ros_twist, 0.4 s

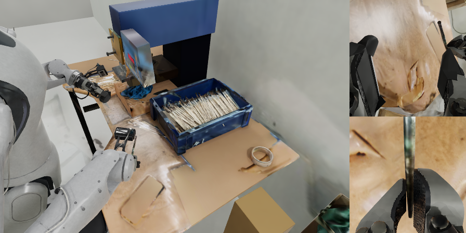R 301 -180 78, 29 57 -77, 85 -52 -7, 5. L 316 158 168, 61 -73 -32, -20 -53 83, 43. Camera 212 -709 751, 35 67 -66, 88 -47 0

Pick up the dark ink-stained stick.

right_twist: {linear: {x: 0.008, y: 0.055, z: 0.012}, angular: {x: 0.06, y: -0.06, z: 0.20}}
right_gripper: {position: 0.000}
left_twist: {linear: {x: 0.005, y: -0.041, z: -0.005}, angular: {x: -0.07, y: 0.06, z: -0.02}}
left_gripper: {position: 0.042}
